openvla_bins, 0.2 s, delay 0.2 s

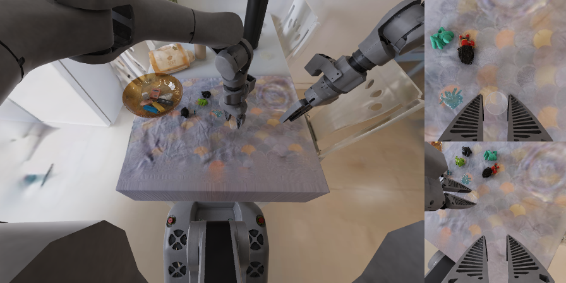R 275 -83 621, -35 45 82, 86 -19 47, 43. L 95 -84 746, 11 39 92, 72 60 -34, 52. Base. Head 0 60. Camera 633, 0 -51 -86

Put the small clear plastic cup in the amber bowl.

128 128 128 128 128 128 94 128 128 128 128 128 128 88 128 128 128 128 128
